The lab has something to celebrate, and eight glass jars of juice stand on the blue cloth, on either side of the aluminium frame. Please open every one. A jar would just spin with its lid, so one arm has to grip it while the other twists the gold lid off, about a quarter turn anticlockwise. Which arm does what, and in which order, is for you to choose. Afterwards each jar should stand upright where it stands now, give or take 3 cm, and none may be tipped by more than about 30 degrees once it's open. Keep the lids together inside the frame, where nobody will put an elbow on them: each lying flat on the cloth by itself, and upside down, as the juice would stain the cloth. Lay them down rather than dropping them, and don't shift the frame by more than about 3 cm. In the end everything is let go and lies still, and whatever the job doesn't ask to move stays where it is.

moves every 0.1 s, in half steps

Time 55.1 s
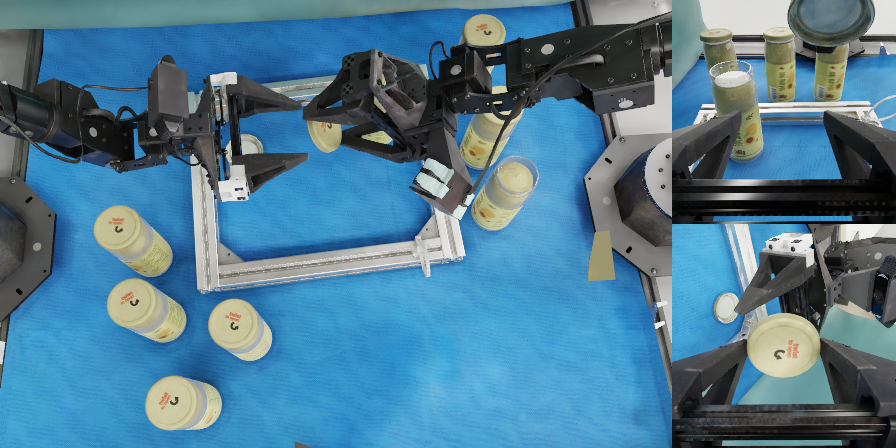C572 R492643327414552503449414504055 L483657334599507513513501401062

R492506471500494526490 L480480448499510508500
R495504469500494526490 L485476441498510504500
R497506470498494528490 L485470441498506502500
R496508474498494524490 L486478447498506502500
R498510476498494524490 L490482451498504500500
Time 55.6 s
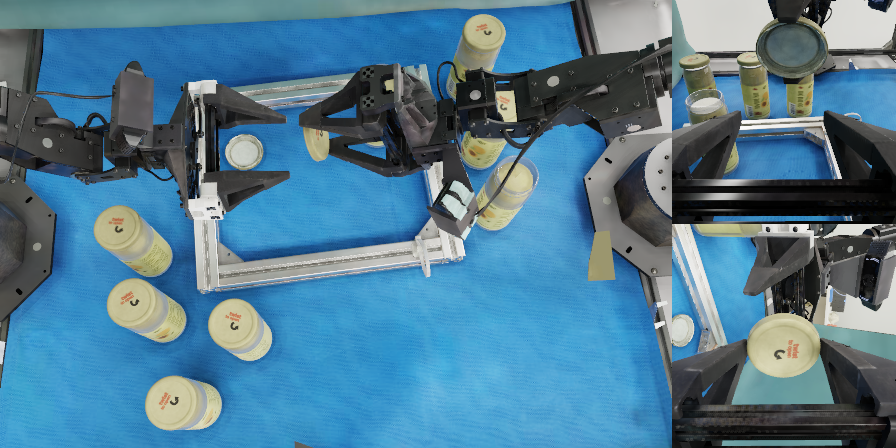C572 R490638322404529500471404501055 L480646324600504508508501400062

R498514478498494522490 L493484459498502500500
R498514476496494520490 L495486459498502500500
R502520480497494512490 L499500470
R502520482497496510490 L500506474498502502500
R502520482497496510490 L502508478
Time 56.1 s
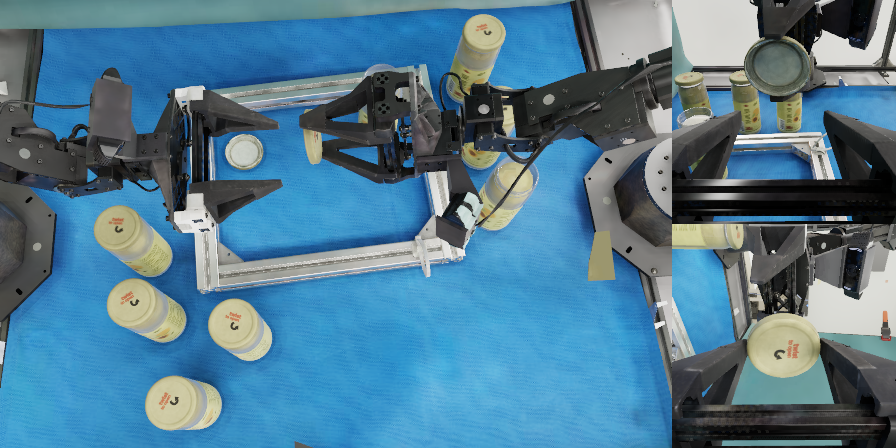C572 R489635320401512498488401500055 L479639318600500508508500400062

R502522482497496508490 L502504476498502502500
R502522482498494506490 L504508478500502502500
R501524484498496506490 L504510480
R501522484497496508490 L509516485
R502520482499494510490 L517518489
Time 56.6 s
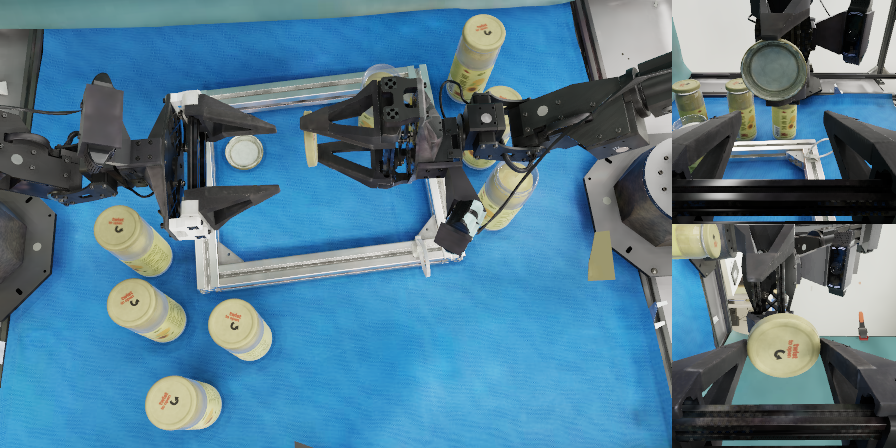C572 R488633318400503496497400500055 L479637316600498508508499400062

R502520482499494508490 L521520492
R503524486 L519520492
R505532488 L515522491
R505532490499498494490 L513520491
R503534490499498494490 L511522491
